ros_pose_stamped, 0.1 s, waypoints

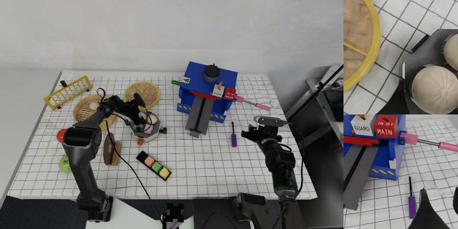R 261 -335 259, 81 -11 -58, -13 -99 -1, 32. L 427 166 74, 26 -42 -87, -85 -53 1, 68. Camera -104 22 910, 55 -2 -84, 0 -100 2
right_pose: {position: {x: 0.2614, y: -0.3348, z: 0.2590}, orientation: {x: 0.886, y: -0.061, z: 0.458, w: 0.028}}
right_gripper: {position: 0.0323}
left_pose: {position: {x: 0.4272, y: 0.1655, z: 0.0742}, orientation: {x: 0.845, y: -0.470, z: 0.223, w: 0.127}}
left_gripper: {position: 0.0679}

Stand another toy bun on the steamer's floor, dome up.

right_pose: {position: {x: 0.2613, y: -0.3345, z: 0.2588}, orientation: {x: 0.886, y: -0.062, z: 0.458, w: 0.035}}
left_pose: {position: {x: 0.4276, y: 0.1652, z: 0.0745}, orientation: {x: 0.842, y: -0.474, z: 0.224, w: 0.125}}
left_gripper: {position: 0.0370}
